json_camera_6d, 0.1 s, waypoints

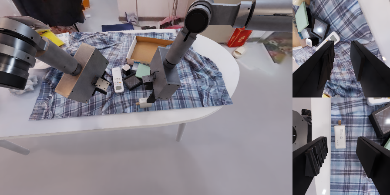R 15 -15 531, -31 50 81, -11 -86 50, 47. L -150 -37 500, 16 20 97, -43 89 -12, 26. Base. Head 0 60. Camera 537, 0 -51 -86
{"right": {"position": [0.015, -0.015, 0.531], "rotation": [-0.943, -0.065, -0.325, -0.112, -0.862, 0.495], "gripper": 0.047}, "left": {"position": [-0.150, -0.037, 0.500], "rotation": [0.889, 0.398, -0.228, -0.431, 0.894, -0.120], "gripper": 0.026}, "base": [0.000, 0.000, 0.000], "head": [-0.001, 1.048]}

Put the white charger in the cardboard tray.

{"right": {"position": [0.014, -0.011, 0.534], "rotation": [-0.944, -0.066, -0.323, -0.110, -0.861, 0.496], "gripper": 0.047}, "left": {"position": [-0.150, -0.037, 0.500], "rotation": [0.884, 0.407, -0.228, -0.439, 0.892, -0.109], "gripper": 0.026}, "base": [0.000, 0.000, 0.000], "head": [0.000, 1.045]}
